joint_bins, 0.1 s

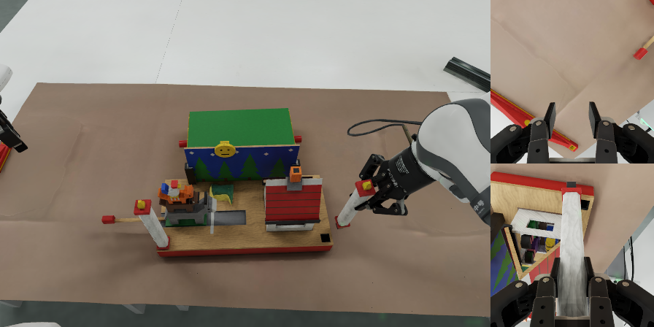R joints -15 -43 19 -150 42 104 66, 330 -243 227, -2 45 -89, -98 -19 -8, 27. L joints 9 -20 2 -126 0 106 61, 434 532 263, 0 0 -100, -72 -70 0, 44. Camera -2 -10 827, 57 2 -82, 4 -100 0

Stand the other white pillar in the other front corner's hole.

128 128 128 128 129 127 130 1 128 128 128 128 128 128 128 127
